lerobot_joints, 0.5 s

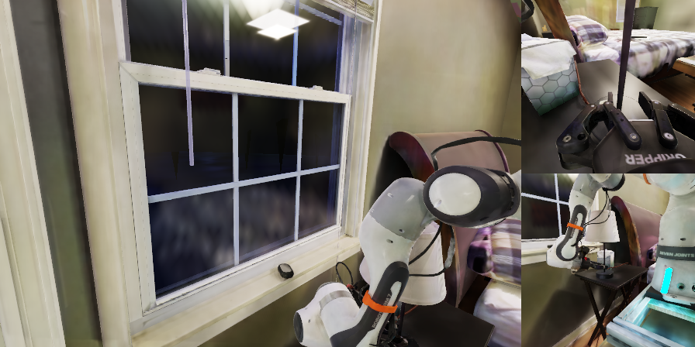R joints -13 57 17 -104 -68 85 -13, 425 -199 72, -45 -86 -25, -89 47 0, 49. Camera 224 542 680, 74 -65 -20, -66 -75 1
{"j1.pos": -13.3, "j2.pos": 56.9, "j3.pos": 17.3, "j4.pos": -104.0, "j5.pos": -67.5, "j6.pos": 84.9, "j7.pos": -13.2, "grip.pos": 56}

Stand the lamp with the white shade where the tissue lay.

{"j1.pos": -12.2, "j2.pos": 57.0, "j3.pos": 18.1, "j4.pos": -102.9, "j5.pos": -66.4, "j6.pos": 83.7, "j7.pos": -13.4, "grip.pos": 60}
